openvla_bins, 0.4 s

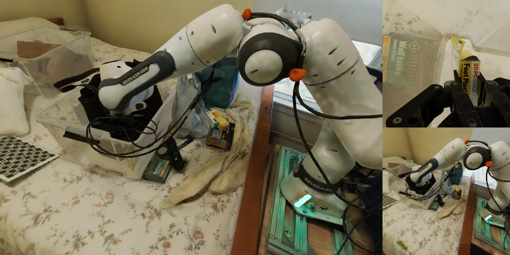R -249 94 770, 3 89 45, -99 -2 11, 22. Camera 689, 8 -76 -65

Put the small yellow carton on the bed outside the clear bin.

133 76 83 128 129 128 63
